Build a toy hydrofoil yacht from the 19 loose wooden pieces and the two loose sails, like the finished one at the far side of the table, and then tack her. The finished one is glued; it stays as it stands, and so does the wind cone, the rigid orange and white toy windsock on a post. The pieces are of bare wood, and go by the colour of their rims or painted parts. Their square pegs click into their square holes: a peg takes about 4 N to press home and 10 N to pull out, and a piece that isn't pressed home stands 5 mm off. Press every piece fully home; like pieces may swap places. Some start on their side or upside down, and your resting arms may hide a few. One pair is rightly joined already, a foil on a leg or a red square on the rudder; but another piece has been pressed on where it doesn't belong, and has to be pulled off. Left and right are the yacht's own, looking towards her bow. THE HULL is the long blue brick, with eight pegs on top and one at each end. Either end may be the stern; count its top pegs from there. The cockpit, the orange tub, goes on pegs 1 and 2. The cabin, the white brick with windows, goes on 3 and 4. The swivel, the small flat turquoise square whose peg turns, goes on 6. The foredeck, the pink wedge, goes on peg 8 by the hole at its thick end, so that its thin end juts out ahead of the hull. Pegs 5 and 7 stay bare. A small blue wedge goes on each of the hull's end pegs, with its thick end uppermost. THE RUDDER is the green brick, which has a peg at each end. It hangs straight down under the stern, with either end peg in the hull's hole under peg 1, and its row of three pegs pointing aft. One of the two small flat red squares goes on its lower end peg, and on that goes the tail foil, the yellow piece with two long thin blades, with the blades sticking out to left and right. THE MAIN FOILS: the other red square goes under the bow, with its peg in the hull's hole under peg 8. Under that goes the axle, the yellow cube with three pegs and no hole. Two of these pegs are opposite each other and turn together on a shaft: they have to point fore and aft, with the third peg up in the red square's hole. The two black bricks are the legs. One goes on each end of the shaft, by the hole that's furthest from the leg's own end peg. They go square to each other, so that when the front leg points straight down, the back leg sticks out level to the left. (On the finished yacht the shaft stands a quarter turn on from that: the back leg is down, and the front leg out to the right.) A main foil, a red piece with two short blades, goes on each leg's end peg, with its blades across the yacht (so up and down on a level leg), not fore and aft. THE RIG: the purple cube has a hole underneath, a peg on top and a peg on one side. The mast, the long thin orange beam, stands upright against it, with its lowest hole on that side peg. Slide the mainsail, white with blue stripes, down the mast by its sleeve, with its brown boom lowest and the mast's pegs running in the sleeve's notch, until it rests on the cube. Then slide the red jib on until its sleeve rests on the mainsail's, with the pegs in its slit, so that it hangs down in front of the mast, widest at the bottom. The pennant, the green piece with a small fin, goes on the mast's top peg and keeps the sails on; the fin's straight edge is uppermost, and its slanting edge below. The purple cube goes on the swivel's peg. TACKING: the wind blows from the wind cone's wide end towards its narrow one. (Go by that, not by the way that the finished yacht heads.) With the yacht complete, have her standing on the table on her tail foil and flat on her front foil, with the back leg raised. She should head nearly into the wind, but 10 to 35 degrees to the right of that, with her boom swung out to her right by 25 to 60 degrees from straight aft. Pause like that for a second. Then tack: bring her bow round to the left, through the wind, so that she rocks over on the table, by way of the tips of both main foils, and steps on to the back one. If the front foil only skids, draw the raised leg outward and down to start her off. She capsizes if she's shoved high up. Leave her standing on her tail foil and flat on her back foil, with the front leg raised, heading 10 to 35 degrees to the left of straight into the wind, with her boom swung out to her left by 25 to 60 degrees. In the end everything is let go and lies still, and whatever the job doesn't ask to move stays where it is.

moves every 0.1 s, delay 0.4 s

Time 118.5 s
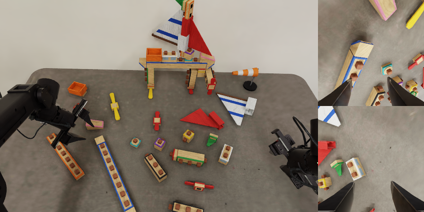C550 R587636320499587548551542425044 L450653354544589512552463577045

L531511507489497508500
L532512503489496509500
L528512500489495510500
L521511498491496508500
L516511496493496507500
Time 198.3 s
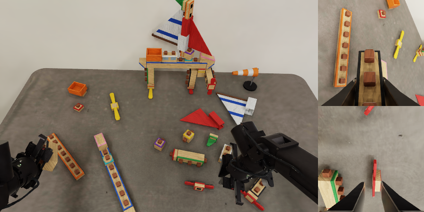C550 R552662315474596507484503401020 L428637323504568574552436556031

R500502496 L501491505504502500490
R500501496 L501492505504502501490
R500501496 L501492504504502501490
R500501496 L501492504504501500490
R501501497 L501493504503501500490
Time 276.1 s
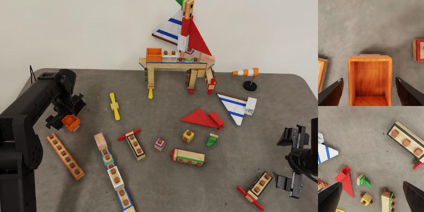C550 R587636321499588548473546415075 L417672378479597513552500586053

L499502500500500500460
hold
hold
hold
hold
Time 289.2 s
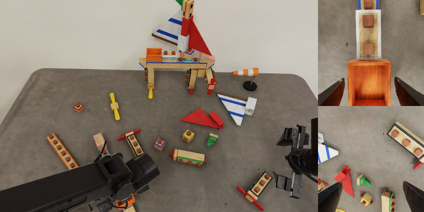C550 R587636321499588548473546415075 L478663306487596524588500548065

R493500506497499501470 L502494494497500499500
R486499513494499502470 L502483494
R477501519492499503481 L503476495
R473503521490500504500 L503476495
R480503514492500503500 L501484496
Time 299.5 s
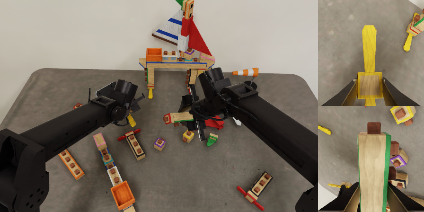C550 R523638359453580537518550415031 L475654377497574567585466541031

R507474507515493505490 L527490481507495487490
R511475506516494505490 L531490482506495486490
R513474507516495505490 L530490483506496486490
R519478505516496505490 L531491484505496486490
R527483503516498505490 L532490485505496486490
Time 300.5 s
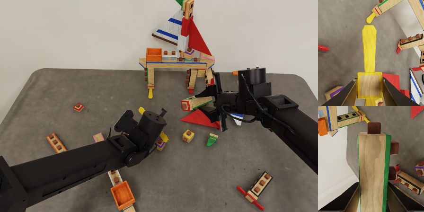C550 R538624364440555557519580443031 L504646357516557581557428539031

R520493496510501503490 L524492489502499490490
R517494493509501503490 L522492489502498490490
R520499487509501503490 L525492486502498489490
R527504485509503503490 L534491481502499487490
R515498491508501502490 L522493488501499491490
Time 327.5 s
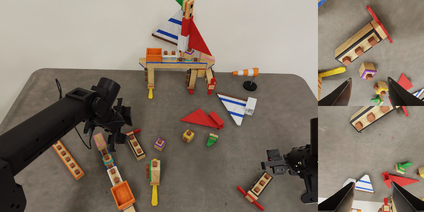C550 R587635321499588548401504490044 L481651354535591522510473596045

L476509522504502515500
L474509521503502516500
L473509524503502517500
L476508520502502515500
L473508519502502516500
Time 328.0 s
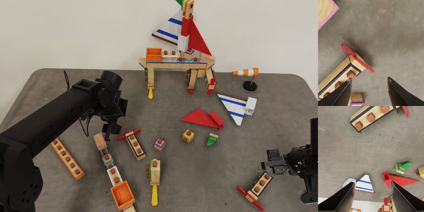C550 R587635321499588548401504490044 L471656366514594530519468593045

L470507522502502518500
L474507518501501515500
L473507517500502516500
L470507519500502519500
L474506515500502516500
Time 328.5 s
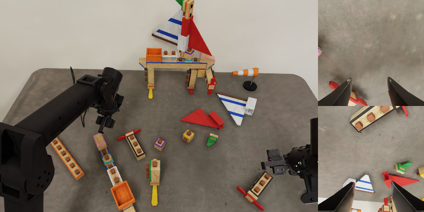C550 R587635321499588548401504490044 L461659377494594535529468590045

L471506513499502517500
L468505517499502519500
L474505513499501515500
L473506510497501515500
L471503513497501518500
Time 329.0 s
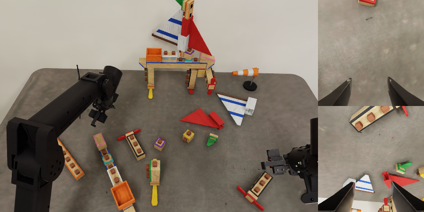C550 R587635321499588548401504490044 L451661384474589537538475589045

L476504509498501514500
L476505506497501514500
L477503508497501514500
L480503507498500512500
L481504504497500510500
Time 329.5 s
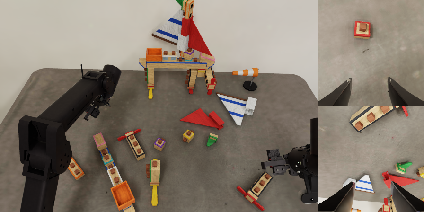C550 R587635321499588548401504490044 L440664391455582536544486588045

L483502505498500509500
L483503504497500509500
L488503502498500507500
L491504501498500505500
L492506502499500503500
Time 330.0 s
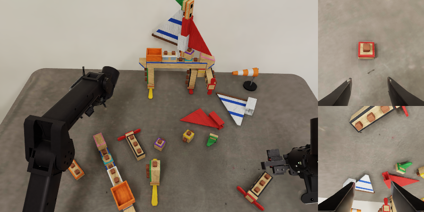C550 R587635321499588548401504490044 L433664394444575535547494588045

L491507503
L490507503499499503500
L490508503499499503500
L492506502
L494503502
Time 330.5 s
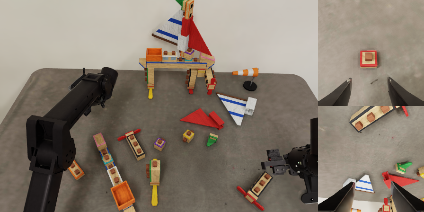C550 R587635321499588548401504490044 L429666395440572535548498588045

L496502501
L497502500
L497502500
L497502500
L497502500
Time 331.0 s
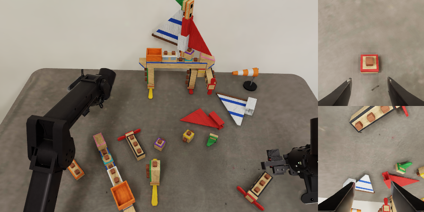C550 R587635321499588548401504490044 L428667396439572534547499588045

L498501500
hold
hold
hold
hold
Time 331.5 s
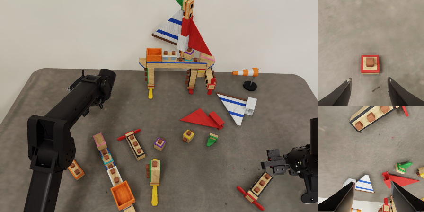C550 R587635321499588548401504490044 L427668396438571533547500588045

L495505502
L491511505
L487515507
L488515507
L492511506
L495510505
L497508505
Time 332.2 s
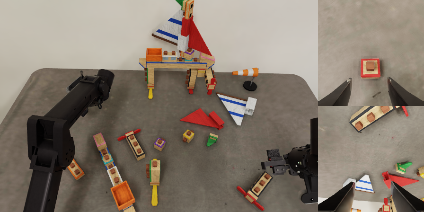C550 R587635321499588548401504490044 L423671398437571533547500588045

L497509504
L498507504
L498506504
L498506504
L498506504
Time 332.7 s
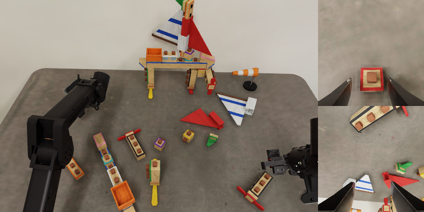C550 R587635321499588548401504490044 L420675399437570533547501588045

L500505503500501499460
L502503502500501499460
L503501502501501498468
L503501502501501498470
L503501501500501498470
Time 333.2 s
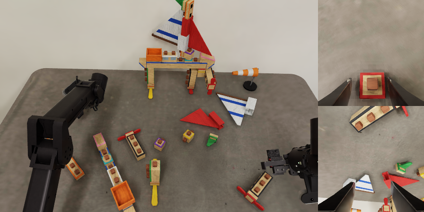C550 R587635321499588548401504490044 L418677401437570533547501588032

L503501501500501498470
L503501501
L502501501
L502501501
L502501501
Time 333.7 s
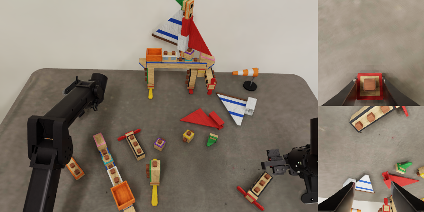C550 R587635321499588548401504490044 L418677401437570533547501588031

L502501500
hold
hold
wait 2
L500490500
L501479500
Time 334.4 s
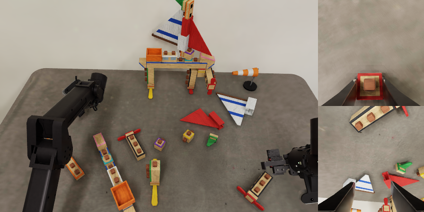C550 R587635321499588548401504490044 L418677401438571534548500588031

L514478501500504502490
L526483501500507503490
L529488502500508503490
L532491503500508502490
L531492503501508502490
L532493502501509502490
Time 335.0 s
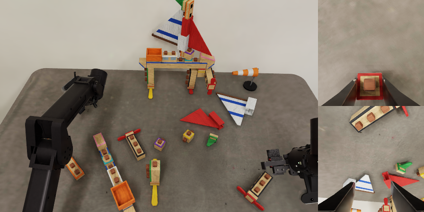C550 R587635321499588548401504490044 L425672402442573537553499585031

L521494502501506503490
L522493501501506503490
L527493500501507502490
L533493500502509502490
L523493501502506502490
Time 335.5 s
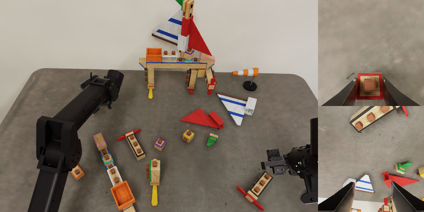C550 R587635321499588548401504490044 L441671402448573544564500577031

L523493500502506502490
L525494498502507502490
L533494497502509502490
L525493499502507502490
L524494498502506502490
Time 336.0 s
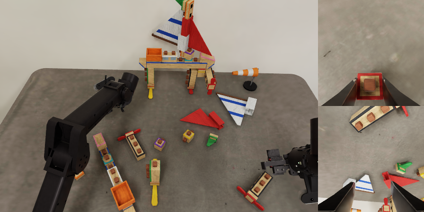C550 R587635321499588548401504490044 L455671401454573551574500567031

L524495496502507502490
L532495494502508502490
L525493497502506502490
L523493496502506502490
L524494495503507502490
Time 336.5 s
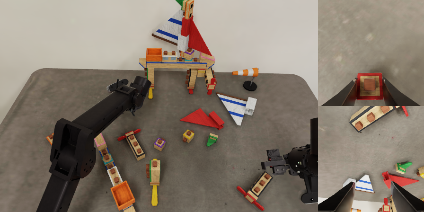C550 R587635321499588548401504490044 L469672398462573556582500557031

L531495492503509502490
L524494495503506502490
L523494494502506502490
L524495492502507502490
L526496492503507501490
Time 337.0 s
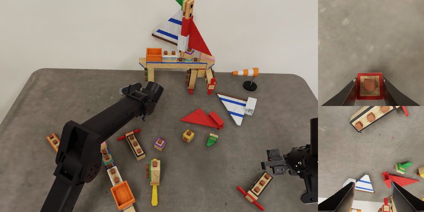C550 R587635321499588548401504490044 L485672394470573562590500544031

L531496490503508501490
L528495490503508501490
L519495493503506501490
L514496495503504501490
L511497497503503501490
